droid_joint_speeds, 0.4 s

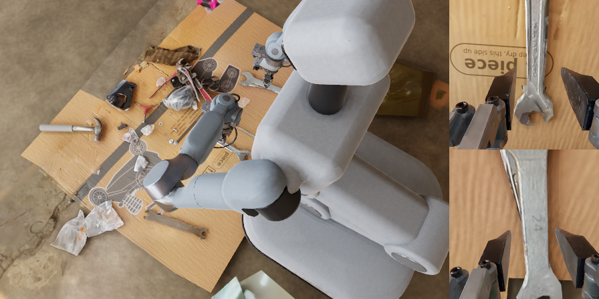R joints -7 27 -92 95 106 -20 26, 231 -357 38, 0 0 -100, 13 -99 0, 42. L joints 17 -72 70 -90 -135 5 -72, 246 -20 75, -5 3 -100, 0 -100 -3, 39. Camera 16 368 1450, 15 -24 -96, -85 -53 0

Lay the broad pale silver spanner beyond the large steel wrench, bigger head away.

[-0.10, 0.15, -0.01, -0.21, -0.01, 0.06, -0.09, 0.58, 0.00, 0.00, 0.00, 0.00, 0.00, 0.00, 0.00, 0.61]
